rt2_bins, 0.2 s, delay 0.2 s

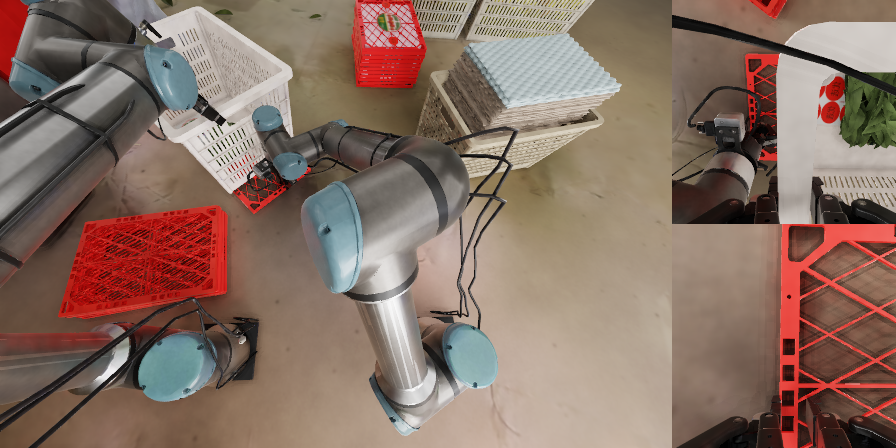R 559 151 15, 2 2 -100, 72 69 3, 24. L 566 279 315, 24 -30 -92, 72 69 -4, 27. Camera 64 -2 756, 40 -4 -91, -3 -100 3

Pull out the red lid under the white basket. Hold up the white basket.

0 105 107 131 128 129 128 254 129 129 130 127 129 128 255
